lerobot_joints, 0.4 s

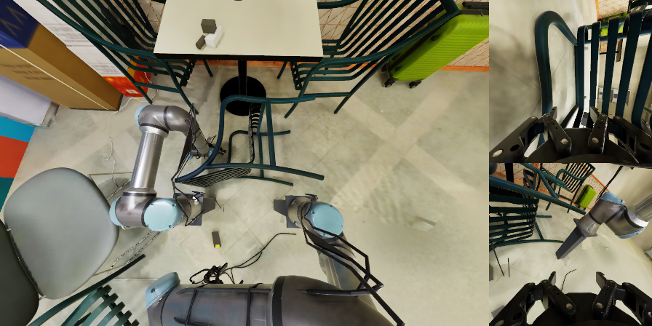R joints 201 -64 95 -74 -96 -48, -238 34 589, 34 -65 -68, -43 -75 50, 88. L joints 88 0 96 -163 -153 -159, 428 184 122, -20 -89 -42, -3 -42 91, 75. Camera 76 -3 1250, 23 1 -97, 2 -100 -1
{"right_j1.pos": 200.7, "right_j2.pos": -64.1, "right_j3.pos": 95.1, "right_j4.pos": -74.2, "right_j5.pos": -95.6, "right_j6.pos": -48.3, "right_grip.pos": 100, "left_j1.pos": 88.4, "left_j2.pos": 0.1, "left_j3.pos": 95.9, "left_j4.pos": -163.3, "left_j5.pos": -153.1, "left_j6.pos": -158.8, "left_grip.pos": 86}

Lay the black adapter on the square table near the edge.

{"right_j1.pos": 200.7, "right_j2.pos": -62.0, "right_j3.pos": 94.8, "right_j4.pos": -77.9, "right_j5.pos": -95.6, "right_j6.pos": -49.3, "right_grip.pos": 100, "left_j1.pos": 88.4, "left_j2.pos": 0.1, "left_j3.pos": 95.9, "left_j4.pos": -163.3, "left_j5.pos": -153.1, "left_j6.pos": -158.8, "left_grip.pos": 85}
